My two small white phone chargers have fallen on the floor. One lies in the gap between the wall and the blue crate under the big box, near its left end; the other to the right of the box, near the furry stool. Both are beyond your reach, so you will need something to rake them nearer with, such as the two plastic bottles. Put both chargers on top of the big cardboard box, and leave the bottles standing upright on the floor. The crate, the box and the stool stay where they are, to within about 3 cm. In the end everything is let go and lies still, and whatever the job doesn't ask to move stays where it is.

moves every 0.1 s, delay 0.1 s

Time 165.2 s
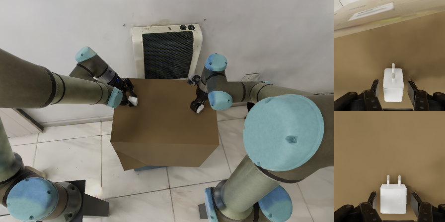C561 R553717375500600500569500572063 L474719382556582486524500597057

R500470501500500500521 L491473502500500500524
R500447501501500500522 L484452506501500500521
R500436501500500500513 L481441507501500500508
R500440501 L482444506
R500454501 L485457504
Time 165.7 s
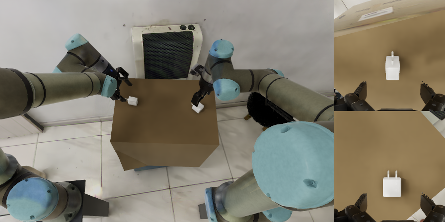C561 R553698375500600500569500572087 L468702383555582486524500597087

R500477500 L492479503
R500490500 L497490502
hold
hold
hold
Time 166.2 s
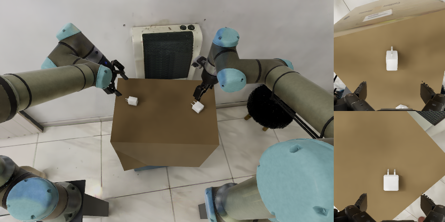C561 R553690375500600500569500572087 L466694384555582486524500597087

hold
hold
hold
hold
hold
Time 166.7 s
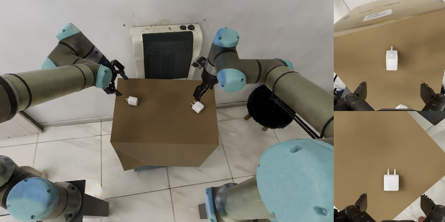C561 R553690375500600500569500572087 L466694384555582486524500597087

hold
hold
hold
hold
hold
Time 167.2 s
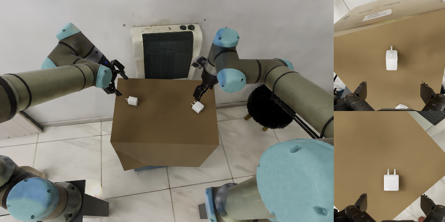C561 R553690375500600500569500572087 L466694384555582486524500597087

done
